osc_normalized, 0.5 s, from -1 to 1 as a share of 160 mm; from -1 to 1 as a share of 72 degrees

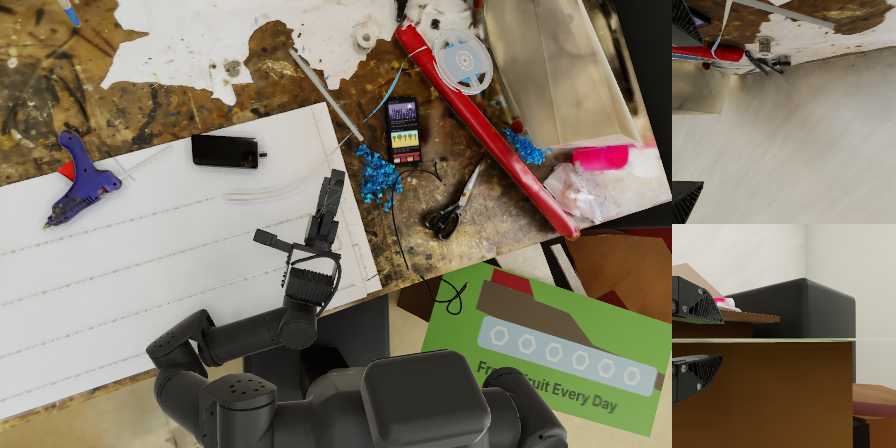R -139 -526 -97, 79 -62 -1, -1 1 -100, 30. L 443 60 197, 97 -23 0, 0 0 100, 108. Camera 299 200 1066, 3 -16 -99, 0 -99 16

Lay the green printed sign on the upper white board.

[-0.018, -0.060, -0.002, 0.002, -0.003, 0.060, 1.00, 0.000, 0.000, 0.000, 0.000, 0.000, 0.000, -0.99]
